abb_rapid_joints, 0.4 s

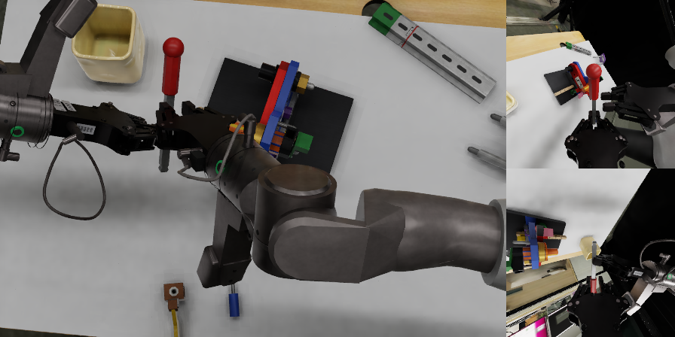R joints 62 27 -90 -115 -64 -2 59, 380 103 241, 53 51 -68, -28 86 43, 20. L joints -24 62 43 -102 -79 50 -30, 360 123 201, 7 -83 -56, -53 -50 68, 8. Camera 149 -7 1087, 20 2 -98, 10 -99 0
T_ROB_R: MoveAbsJ [62.0,27.2,-89.6,-115.2,-64.5,-2.1,58.7], vmax, fine, tool0;
T_ROB_R: g_MoveTo 19.5;
T_ROB_L: MoveAbsJ [-23.8,61.9,42.8,-102.5,-78.6,50.1,-29.8], vmax, fine, tool0;
T_ROB_L: g_MoveTo 7.9;

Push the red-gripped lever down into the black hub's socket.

T_ROB_R: MoveAbsJ [61.5,30.4,-87.5,-120.4,-62.1,1.2,61.1], vmax, fine, tool0;
T_ROB_R: g_MoveTo 20.3;
T_ROB_L: g_MoveTo 0.0;
